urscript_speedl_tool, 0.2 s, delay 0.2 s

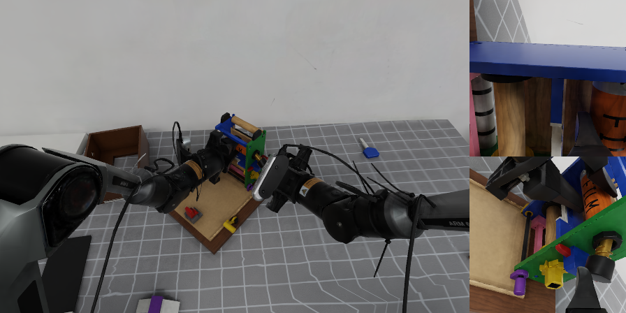R 62 453 364, -45 42 78, 51 -60 62, 38. L -16 465 445, 64 19 74, 12 -98 14, 28. Camera 597, -2 75 66, 100 3 0

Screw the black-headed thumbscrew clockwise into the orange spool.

speedl(in_tool([-0.001, -0.008, 0.001, -0.38, -0.03, -0.57]), a=5) # right
rq_move(157) # right
speedl(in_tool([0.000, 0.000, 0.000, 0.00, 0.00, 0.00]), a=5) # left
rq_move(255) # left
